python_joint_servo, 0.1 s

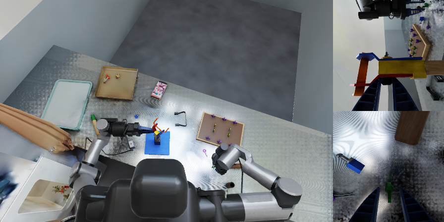R joints -11 -91 36 -127 -70 62 26, 214 -352 26, -1 -1 -100, -95 -30 1, 32. L joints -31 34 -18 -72 131 77 -84, 382 28 196, -3 -100 1, -1 -1 -100, 18. Camera 30 -36 1193, 43 -1 -90, 1 -100 2
right.servo_j([-0.187, -1.595, 0.621, -2.210, -1.217, 1.076, 0.459])
right.gripper.move(0.032)
left.servo_j([-0.537, 0.601, -0.312, -1.249, 2.281, 1.338, -1.461])
left.gripper.move(0.018)

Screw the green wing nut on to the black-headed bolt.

right.servo_j([-0.187, -1.574, 0.633, -2.194, -1.198, 1.075, 0.454])
right.gripper.move(0.031)
left.gripper.move(0.000)
